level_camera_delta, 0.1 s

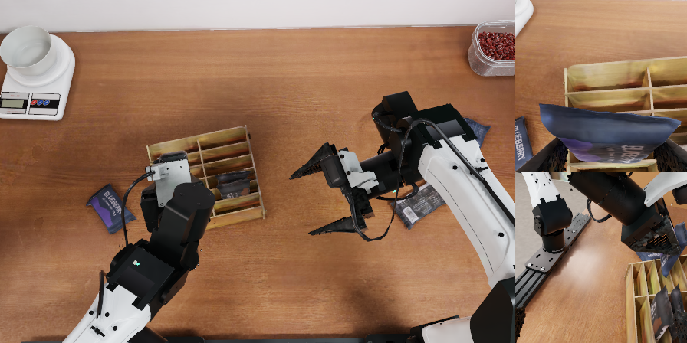R 64 645 205, -91 31 -27, -30 -6 95, 86. L -156 719 270, -18 54 82, 98 5 18, 48. Camera 901, -2 93 37, 100 2 0

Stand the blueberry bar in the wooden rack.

R500500500500500500501 L499512505497499502495
